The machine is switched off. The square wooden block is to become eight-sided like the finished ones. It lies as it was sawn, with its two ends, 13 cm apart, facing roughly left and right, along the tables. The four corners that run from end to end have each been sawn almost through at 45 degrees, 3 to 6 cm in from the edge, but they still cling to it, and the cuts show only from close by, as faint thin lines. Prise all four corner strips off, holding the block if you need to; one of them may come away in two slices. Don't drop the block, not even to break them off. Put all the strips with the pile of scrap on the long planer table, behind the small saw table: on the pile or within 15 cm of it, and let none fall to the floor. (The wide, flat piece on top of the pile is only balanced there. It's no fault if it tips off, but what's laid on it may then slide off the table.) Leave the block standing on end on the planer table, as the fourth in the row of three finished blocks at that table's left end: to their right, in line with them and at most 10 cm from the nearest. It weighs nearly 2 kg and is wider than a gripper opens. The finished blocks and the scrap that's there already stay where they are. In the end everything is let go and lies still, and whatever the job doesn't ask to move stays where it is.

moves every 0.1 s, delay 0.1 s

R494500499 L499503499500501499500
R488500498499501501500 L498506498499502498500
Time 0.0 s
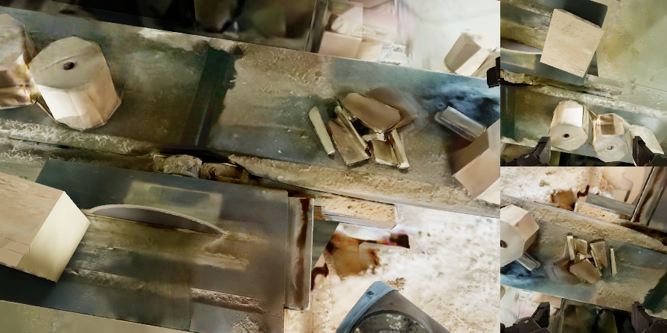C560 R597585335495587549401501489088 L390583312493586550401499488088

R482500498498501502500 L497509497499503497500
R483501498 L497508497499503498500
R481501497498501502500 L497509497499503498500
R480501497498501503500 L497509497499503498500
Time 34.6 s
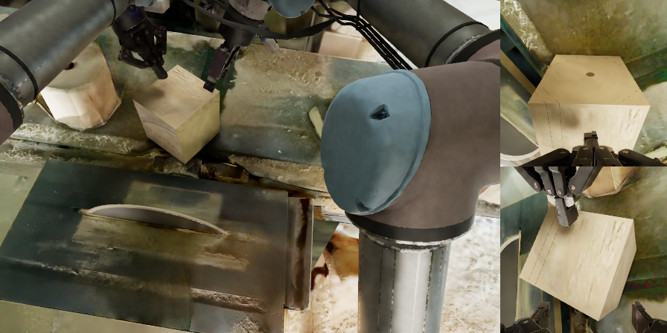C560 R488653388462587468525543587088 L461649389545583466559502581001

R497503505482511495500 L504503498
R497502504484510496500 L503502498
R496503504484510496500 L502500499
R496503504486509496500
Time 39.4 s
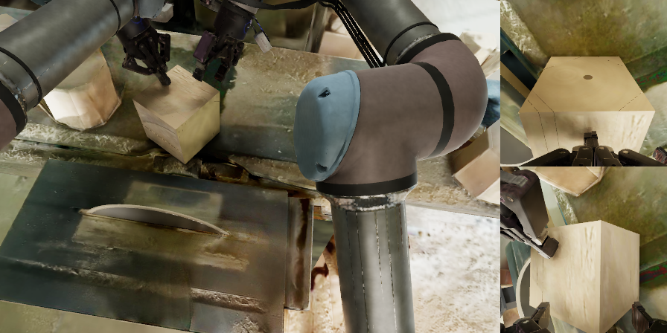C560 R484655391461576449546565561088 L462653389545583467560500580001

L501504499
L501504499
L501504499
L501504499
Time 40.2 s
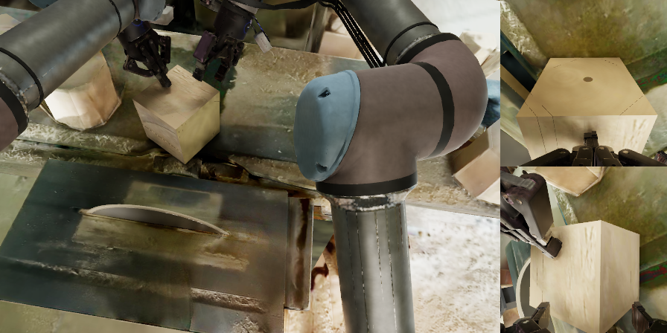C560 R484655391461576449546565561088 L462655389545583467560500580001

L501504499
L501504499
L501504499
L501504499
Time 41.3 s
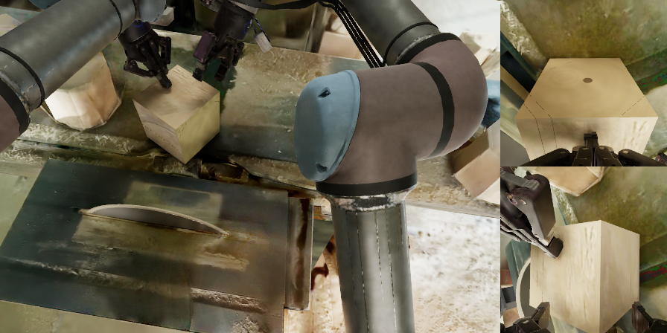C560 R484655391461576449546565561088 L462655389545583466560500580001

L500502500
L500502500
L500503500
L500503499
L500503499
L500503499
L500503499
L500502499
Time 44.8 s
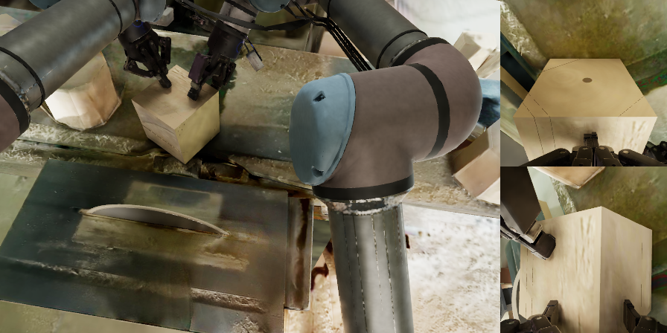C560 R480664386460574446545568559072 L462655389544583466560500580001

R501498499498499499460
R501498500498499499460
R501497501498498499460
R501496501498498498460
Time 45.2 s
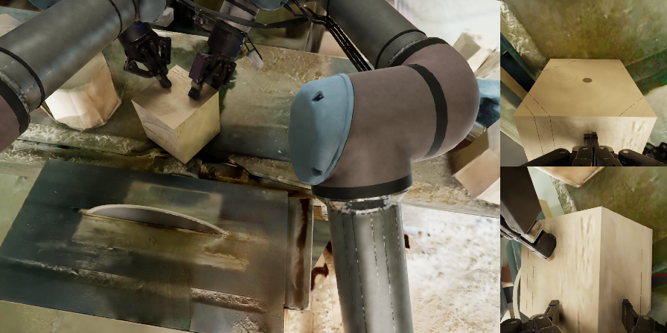C560 R480663386460574445545568558069 L462656389544583467560500580001

R502495502498498498490
R502495503499497498460
R502495503499497498460
R500500500500500500500 L500500500
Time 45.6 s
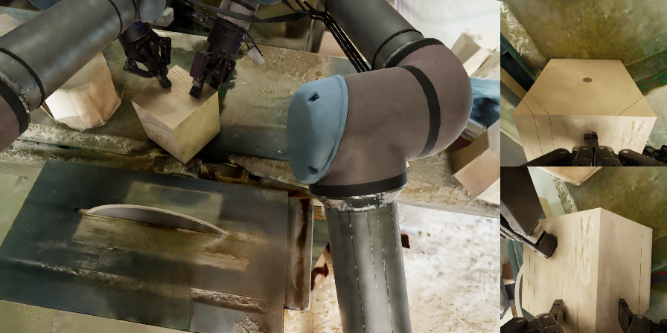C560 R481662386462573443545568558061 L462656389544583466560500580001

R500500500500500500504
R500501500500501500505
R501500500500500500505
R501499501500500500505
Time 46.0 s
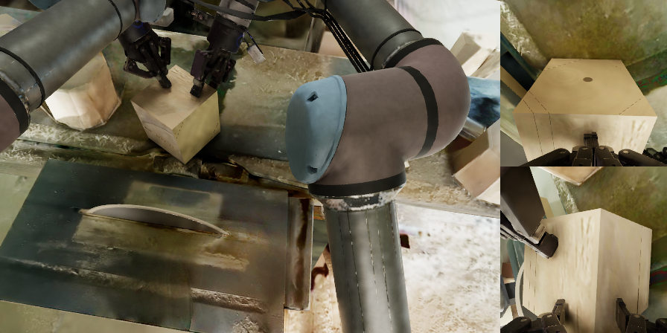C560 R481662387463574443545568558057 L462656389544583466560500580001

R501498501
R501498501
R501499501
hold
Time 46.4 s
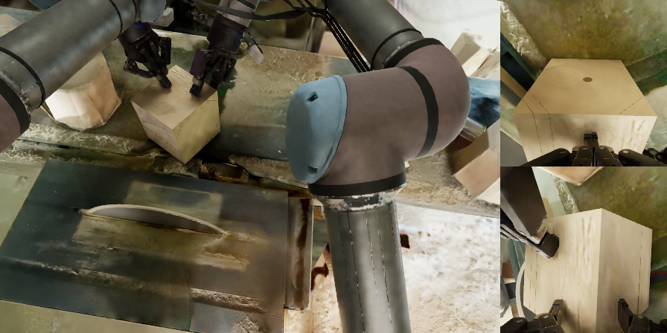C560 R481661387463573443545568558062 L462656389544583466560500580001

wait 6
R500501499500501499506
R499501499501502498506
R499502499501504497506
R499502498502504497506
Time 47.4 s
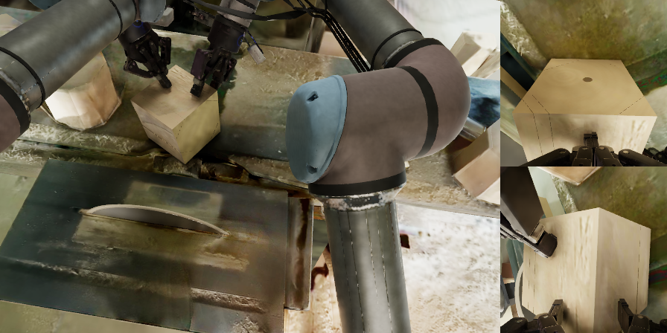C560 R481662387463574444546567558065 L462656389544583466560500580001

R498500498502503498500
R498500498
hold
hold
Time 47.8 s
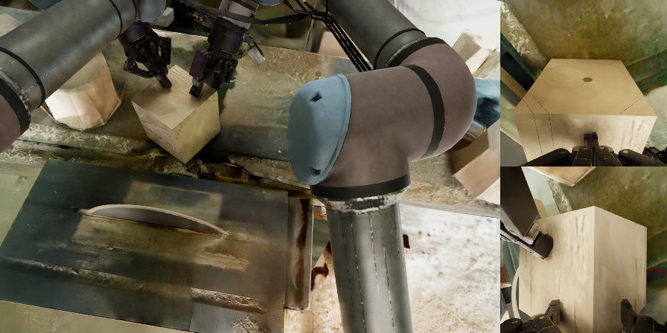C560 R481662387463575446549566557068 L462656389544583466560500580001

R499498500
hold
hold
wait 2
R500499500500500500460 L500501500
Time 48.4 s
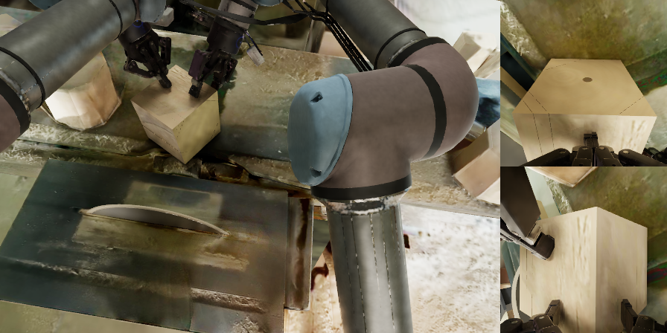C560 R481662386463576446549565558068 L462656389544583466560500580001

R500499500500500500460 L500502500
R501499500499500499460 L500502500
R501499501499499499490 L500502500
R501500501498499498460 L500502499
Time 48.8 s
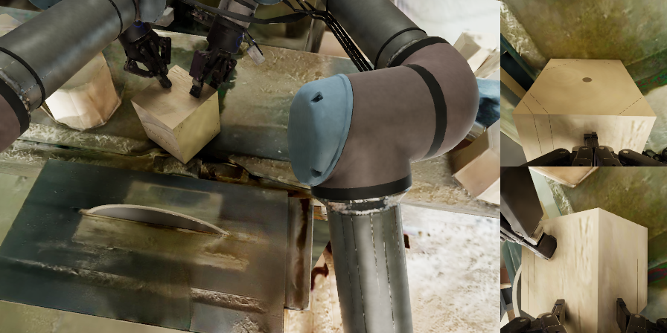C560 R481661387463576446549565558057 L462656389545583466560500580001

R501501501498499498460 L499502499
R501501500498499498460 L499502499
R501501501498499499460 L499502499
R501500501498499499460 L499502499
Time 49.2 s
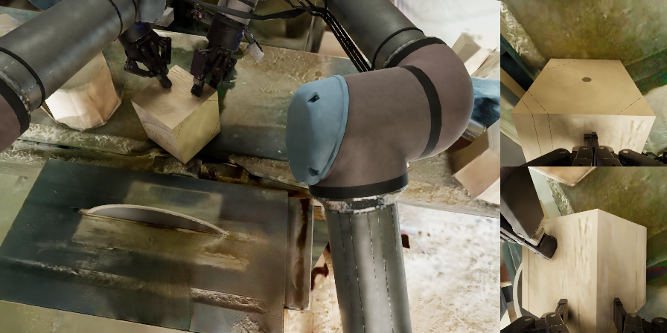C560 R481661387464576445550565557052 L462656389545583467560500580001

R502500501498498499460
R502499502
R502498502
R503497503499498499490 L499502499
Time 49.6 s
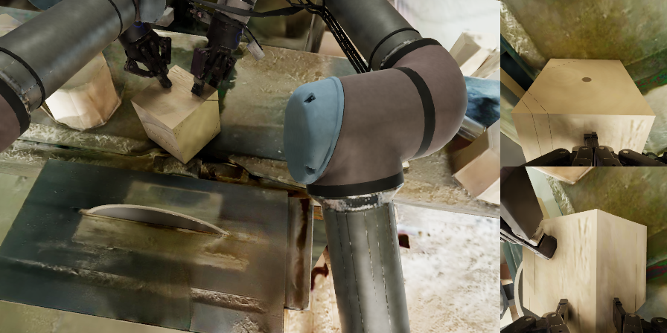C560 R482660387466575444550565557051 L462656389545583467560500580001

R503497503499498498490 L499502499
R503496503498498498490 L499502499
R503496503498498498490 L499502499
R503497503498498498490 L499502499
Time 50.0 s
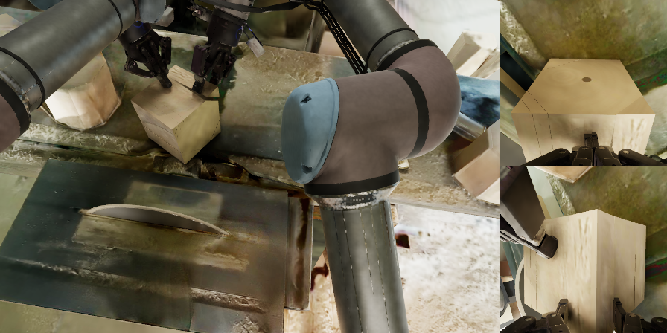C560 R482659388467575443549565557051 L462656389545583467560499580001

R503498502 L499502499
R502499502 L499502499
R502499502498498499490 L499502499
R502500502 L499502499
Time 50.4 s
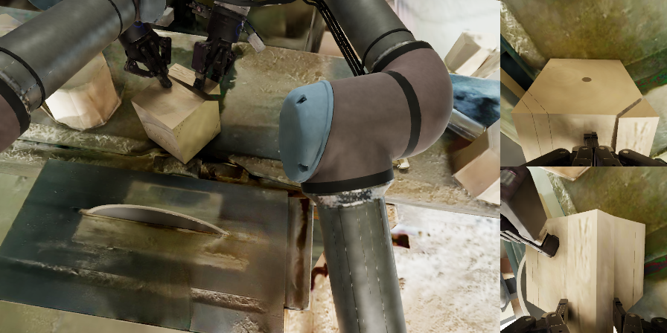C560 R483658389469575441550565557051 L462656389545583467560499580001

R502500502 L499502499
R502500502499499499490 L499502499
R502500502499499498490 L499502499
R502500502 L499502499
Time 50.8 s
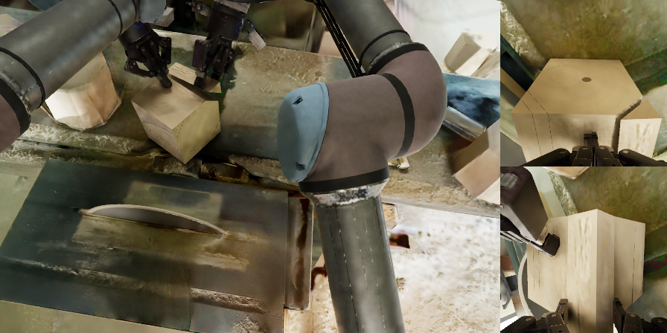C560 R483657389470574440549566557051 L462656389545583467560499580001

R502500502499499498490 L499502499
L499502499
R501500501 L499502499
R501500501499499499490 L499502499
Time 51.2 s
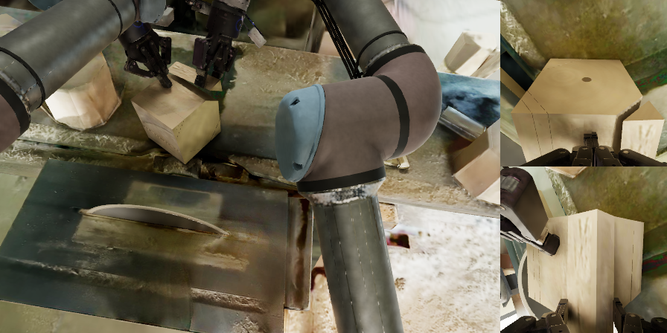C560 R484656390472575440550565557051 L462656389545583467560499580001

R501500502 L499502499
R502500502498498499490 L499501499
R502500502 L499502499
R501501502 L499502499
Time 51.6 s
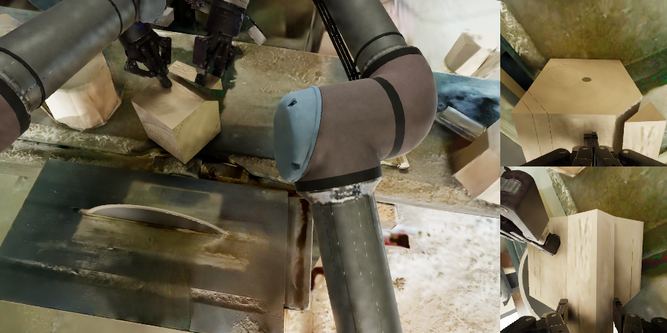C560 R484656390473574439550565557051 L462656389545583467560499580001

R501502501 L499502499
R500502500 L499502499
R500503500 L499502499
R500503500 L499502499
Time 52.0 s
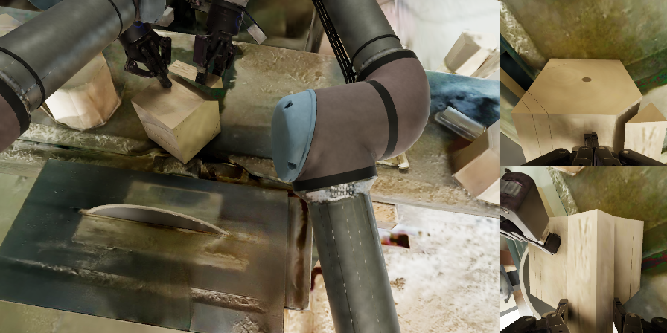C560 R484655391474574438549565557051 L462656389545583467560499580001

R500503500 L499502499
R500502500 L499502499
L499502499
L499502499
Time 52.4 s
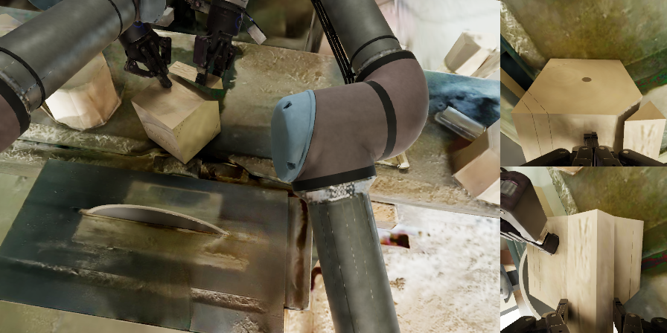C560 R484656391474574438549566557051 L462656389545583467560499580001

L499502499
L499502499
R501500501 L499502499
R504502502501501499490 L499501499
R509504504502502498490 L499502499
R515507507504503496490 L499502499
R522509509506504495490 L499502499
R528512510507505494490 L499502499
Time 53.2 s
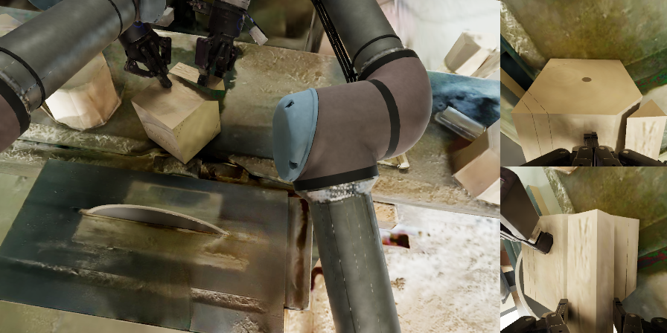C560 R486658391474575439551564557051 L462656389545583467560499580001

R535516510509506493490 L499502499
R541519509510507492490 L499502499
R547522506511509490490 L499502499
R552524502512510489490 L499502499
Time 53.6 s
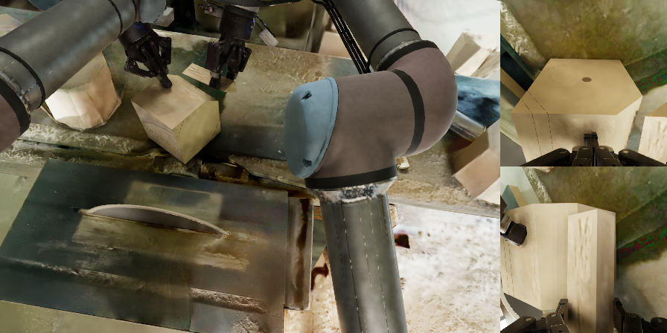C560 R493661394476580445557557559051 L462656389545583467560499580001

R556526497513511489490 L499502499
R560528491514512488490 L499502499
R563529484515513488490 L499502499
R566529477516514487490 L499501499
